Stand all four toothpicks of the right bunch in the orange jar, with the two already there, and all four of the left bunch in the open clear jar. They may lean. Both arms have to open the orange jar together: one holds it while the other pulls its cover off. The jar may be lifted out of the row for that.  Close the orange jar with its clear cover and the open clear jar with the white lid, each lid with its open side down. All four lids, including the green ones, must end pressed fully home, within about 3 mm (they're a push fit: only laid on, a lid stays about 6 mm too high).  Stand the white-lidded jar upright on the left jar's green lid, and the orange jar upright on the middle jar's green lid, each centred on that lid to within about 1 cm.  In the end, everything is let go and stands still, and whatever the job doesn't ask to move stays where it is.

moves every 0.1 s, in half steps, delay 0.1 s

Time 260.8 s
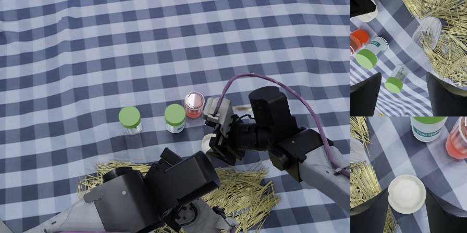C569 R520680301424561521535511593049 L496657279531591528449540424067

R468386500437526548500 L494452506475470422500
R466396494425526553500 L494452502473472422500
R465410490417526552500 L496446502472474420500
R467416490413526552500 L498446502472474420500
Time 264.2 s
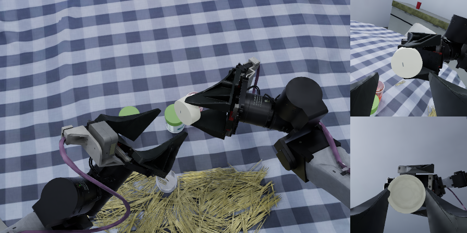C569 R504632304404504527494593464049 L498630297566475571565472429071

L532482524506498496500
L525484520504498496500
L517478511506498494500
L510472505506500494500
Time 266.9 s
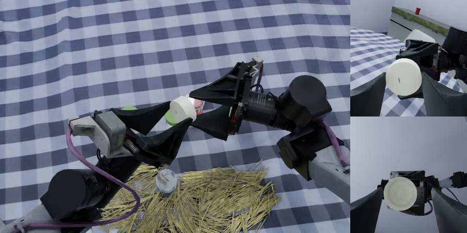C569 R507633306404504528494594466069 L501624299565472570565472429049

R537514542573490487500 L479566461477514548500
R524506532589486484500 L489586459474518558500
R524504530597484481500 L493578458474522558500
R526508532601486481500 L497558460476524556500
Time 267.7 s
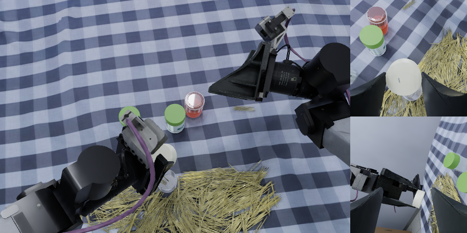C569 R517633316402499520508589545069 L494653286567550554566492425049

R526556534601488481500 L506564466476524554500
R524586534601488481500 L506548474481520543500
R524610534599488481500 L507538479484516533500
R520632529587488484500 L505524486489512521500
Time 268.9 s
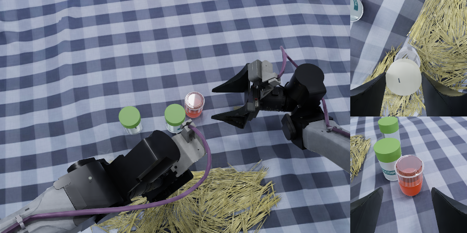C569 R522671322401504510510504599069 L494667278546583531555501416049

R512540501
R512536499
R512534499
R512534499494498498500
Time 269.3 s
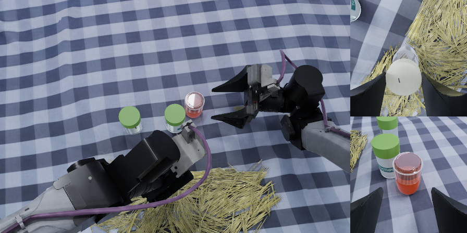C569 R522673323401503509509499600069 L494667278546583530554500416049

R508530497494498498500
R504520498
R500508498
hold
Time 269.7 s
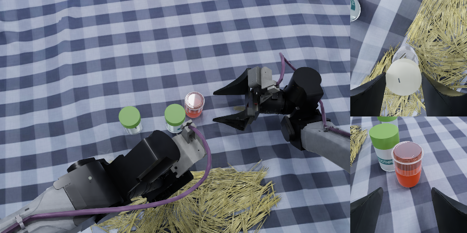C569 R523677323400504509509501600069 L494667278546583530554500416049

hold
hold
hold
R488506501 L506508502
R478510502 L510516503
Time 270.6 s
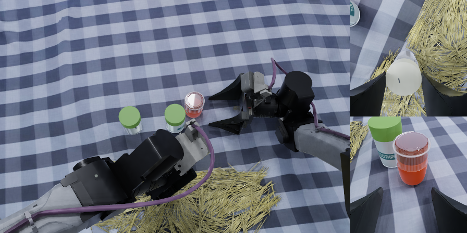C569 R520683321400505506507504600069 L497669280548582531554500416049

R449488520504506504500 L487554489496498506500
R451488519502506502500 L485558487497498508500
R457488519502506502500 L485554489496498506500
R463486517502506502500 L485558487497498508500
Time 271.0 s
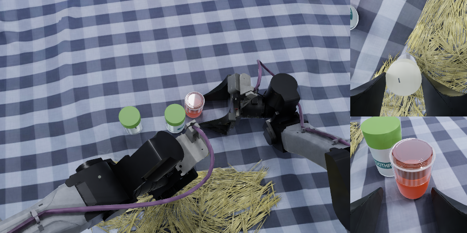C569 R513684322400505506506502600069 L498672280549581532554500416049

R475488516500506502500 L483552487497500508500
R483486515502506502500 L485542489496500506500
R485484513 L485530487
R485482511 L483528485496498506500
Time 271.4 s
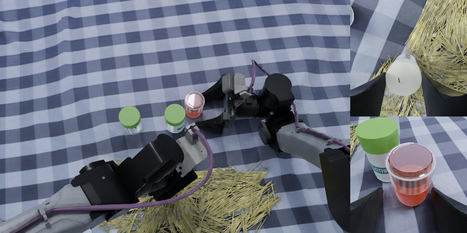C569 R511685322400505507507503600069 L497676280549582531554500416049

R487482511 L481530485496498506500
R485482511 L481530485496498506500
R489484509 L481530485496498506500
R492488507 L481530485496498506500
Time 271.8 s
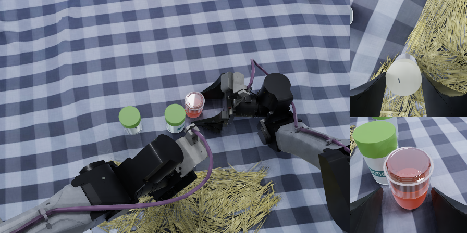C569 R510684323400504508508502600069 L497676280549582531554500416049

R498494504500502500494 L481530485496498506500
R500496504500500500494 L483526487496498506500
R500496502500500500489 L485524487498498506500
R500498500500500500489 L485522489
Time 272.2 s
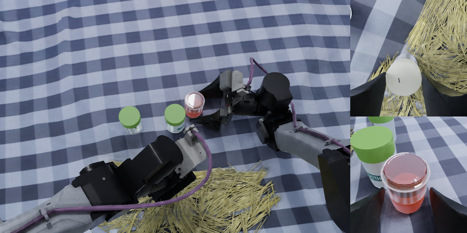C569 R509683324400504509509501600062 L497677280548582531554500416049

R500502498500500500489 L485522487498498506500
R500502498500500500489 L485522487496500506500
R500502498500500500489 L485522489496500506500
R500502498500500500489 L485522489494500506500
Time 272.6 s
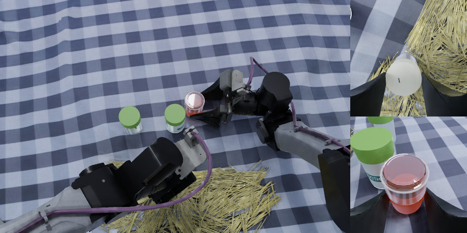C569 R509682324400504509509501600046 L497677279548581532554501416049

R500502498500500500489 L485522489494500506500
R500502498500500500494 L487522491494500506500
R500502498498500500494 L487520491494500506500
R500502498498500500494 L485520491494498506500
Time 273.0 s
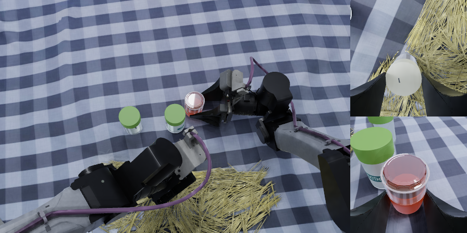C569 R509682324400504509509501600044 L497677279549581532554501416049

R500502498500500500504 L485520491494498506500
L485522491494498506500
L487520491494500506500
L485522491494500506500
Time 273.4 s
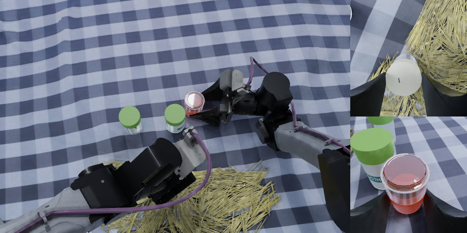C569 R509682324400504509509501600044 L497677279549581532554501416049

L487520491494500506500
R502478498502500500500 L487518493494498506500
R502452500504500502500 L489514493494498506500
R510440493506502502500 L492508495494500506500
R515430489506504502500 L496500498496500506500
R533434478508508501500 L502490500496500504500
R546446473508512501500 L506484504
R554468470506514502500 L513474507
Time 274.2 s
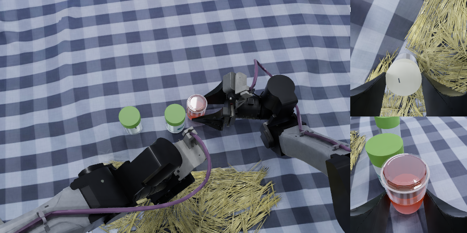C569 R511679320401504510510502599044 L495677278546583531554501416049

R558484476506518502500 L517464513
R545502489502514500500 L521446515
R530514498500510500500 L525426520506498494500
R517506507502506502500 L519396539507496489500
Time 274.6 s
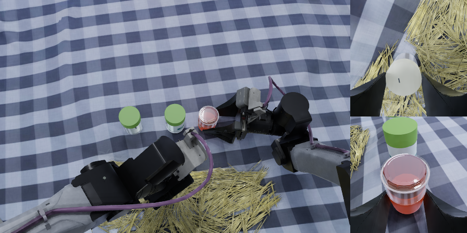C569 R518682314401505516516502599044 L494676277542587528554501416049

R515510507 L510378553509492487500
R514514505 L491364579509486487500
R514516505496504498500 L473354600509480487500
R512512505 L462366615511478487500
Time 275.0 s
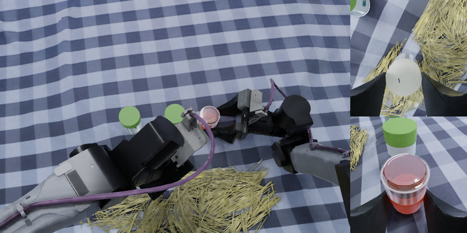C569 R518682314401503517517500599044 L492661283540587529559500419049

R512508505 L458386617511480489500
R512510505 L455418607509482491500
R512510505 L457436601507484491500
R510508505 L462452587508488493500
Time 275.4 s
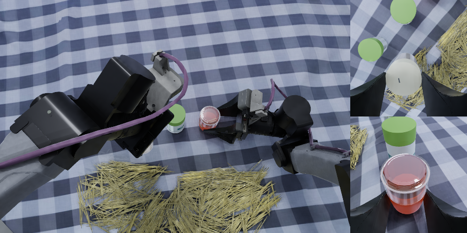C569 R518682315402503518518500598044 L483648300536586536570501429049

R508506501 L469458576508490493500
R504506500 L480464558508494493500
R502504500 L487468543508496493500
L494468530510500493500
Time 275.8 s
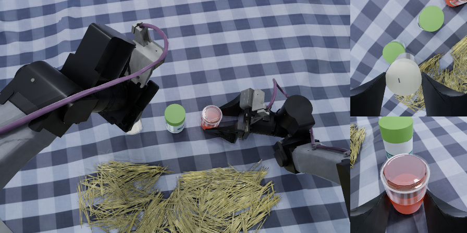C569 R519682315402504519519501598044 L477646309533586539576501435049

L500468522510502493500
L501468518508502493500
L501468518508502493500
L503466518509502491500
L501468518510502493500
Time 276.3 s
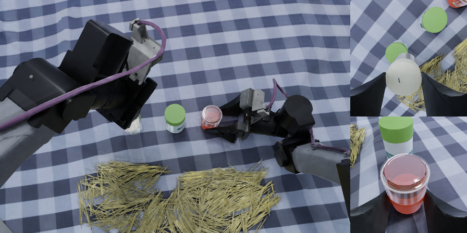C569 R519682315402504519519501598044 L477646310533586539576501435049

L501472516508502493500
L503478512506502496500
L502490506
hold
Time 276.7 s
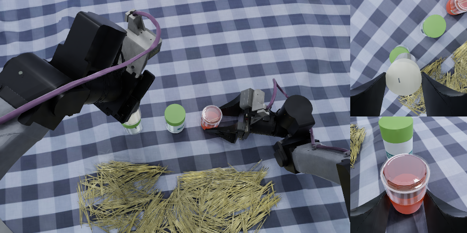C569 R519682315402504519519501598044 L477642313535584542576501434049

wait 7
L494504506
L489508513
L487514515502500498500
L487522513
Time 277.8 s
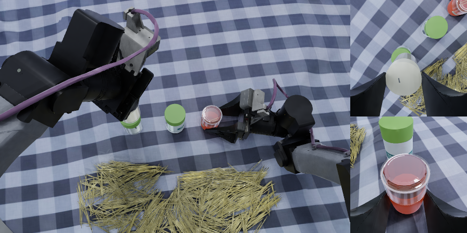C569 R519682315402504519519501598044 L476642315536583543576501435049

L490538499
L491540489
L495534486
L493524486498502502500
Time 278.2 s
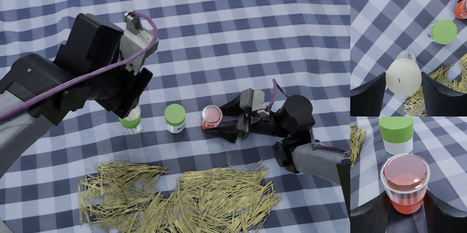C569 R519682315402504518519501598044 L476649317536583542576500435049

L493504486
L491500485
L491500485
L493500484
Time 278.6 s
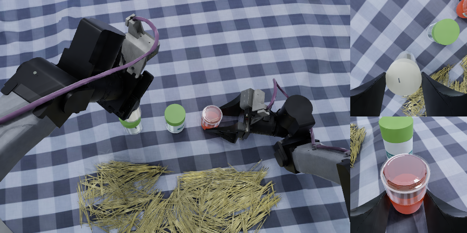C569 R520682315402504518518501598044 L476651317536583542576500434049

L493500484
L493500488
L495500490
L498500494
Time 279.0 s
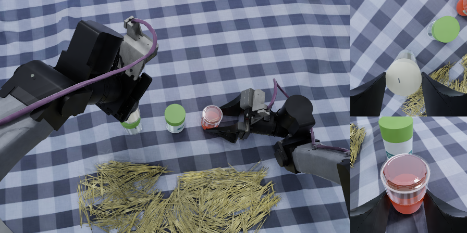C569 R520682315402504518519501598044 L475651316536583542575501434049

L498500494
L500500496
hold
hold
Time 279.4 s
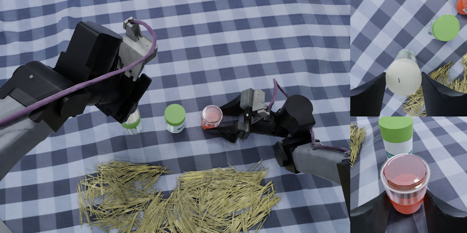C569 R520682315402504518519501598044 L475651316536583542575501434049

hold
L500500498498500500520
L500500500498500500520
L502498504502500498512
L504496506
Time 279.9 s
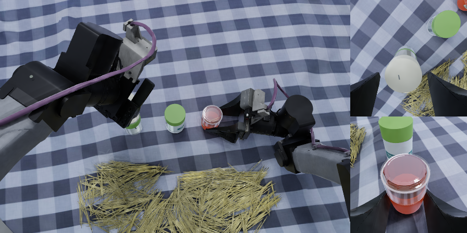C569 R520682315402504518519501598044 L474652315535584541575500434068

L504496504
L504496502
L502486502
L502474502
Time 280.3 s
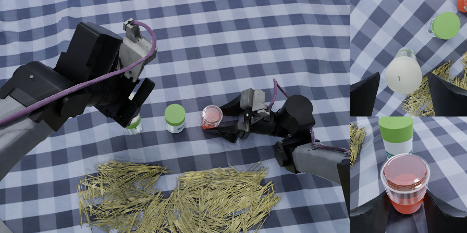C569 R520682315402504518519501598044 L474651315535584541575501434068

L502456502
L507438508
L518426505508504493500
L526428496507508491500
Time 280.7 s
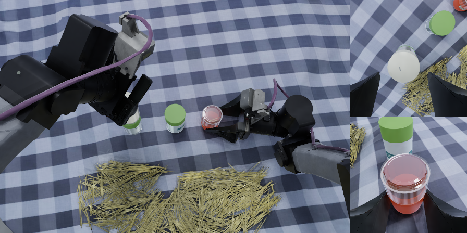C569 R520682315402504518519501598044 L474644314536584542575501434068

L551456482507522489500
L578480467505534488500
L597502455503544488500
L603514453503548488500
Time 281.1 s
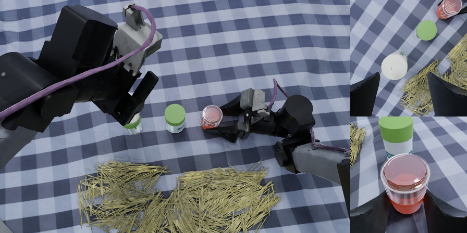C569 R520682315402504518519501598044 L481636311545579542569500427068

L608534463503554486500
L614548468503558486500
L618572492503562486500
L621598508501564488500
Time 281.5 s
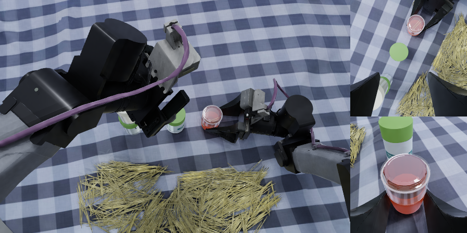C569 R520682315402504519519501598044 L498636307563570533547499412068

L608612523499560490500
L598602529501554488500
L584564530505546486500
L572538527509540483500
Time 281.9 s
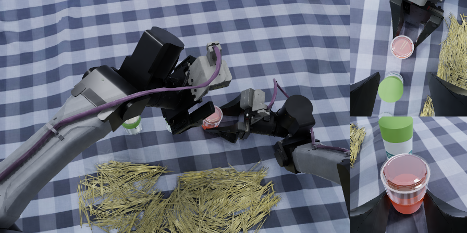C569 R520682315402504519519501598044 L513654312573567514522496403068

L553522518507530485500
L539518513505524490500
L525512508503516492500
L517510507502510496500
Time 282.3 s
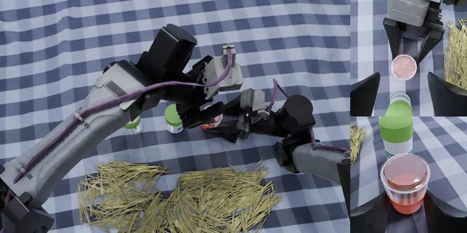C569 R520682315402504519519501598044 L521658314578562506508499400068

L510510505500506498500
L509510507
L508514505
L506516506
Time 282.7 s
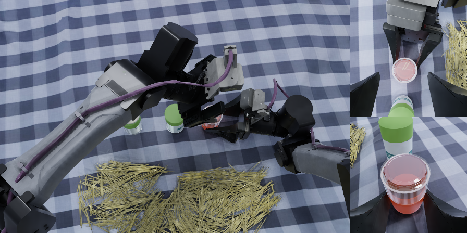C569 R520682315402504519519501598044 L522657314579561505506500400068

L504516504
L502508502
hold
L500494502
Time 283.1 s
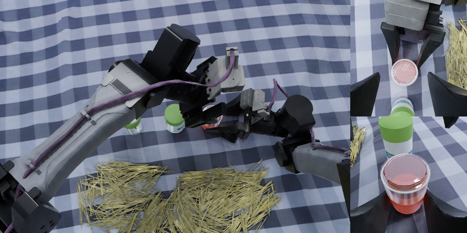C569 R520682315402504519519501598044 L523660314579562503505499400068

hold
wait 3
L500508500
L502514500502500498500
L502534500
